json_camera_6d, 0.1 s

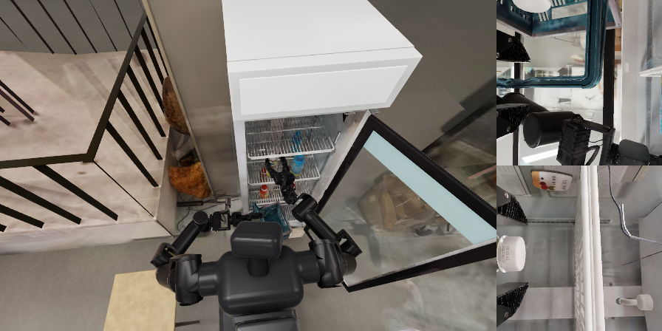R 135 -52 1205, -32 -87 38, 95 -28 16, 38. L 76 280 1177, 100 -8 3, -2 -57 -82, 12. Camera 1444, -2 -56 -83
{"right": {"position": [0.135, -0.052, 1.205], "rotation": [0.029, -0.413, -0.910, 0.947, -0.279, 0.157], "gripper": 0.038}, "left": {"position": [0.076, 0.280, 1.177], "rotation": [-0.079, -0.821, 0.566, -0.021, -0.566, -0.824], "gripper": 0.012}}

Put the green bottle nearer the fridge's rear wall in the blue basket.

{"right": {"position": [0.151, 0.002, 1.166], "rotation": [0.035, -0.417, -0.908, 0.936, -0.305, 0.176], "gripper": 0.000}, "left": {"position": [0.076, 0.280, 1.177], "rotation": [-0.079, -0.821, 0.566, -0.019, -0.566, -0.824], "gripper": 0.000}}
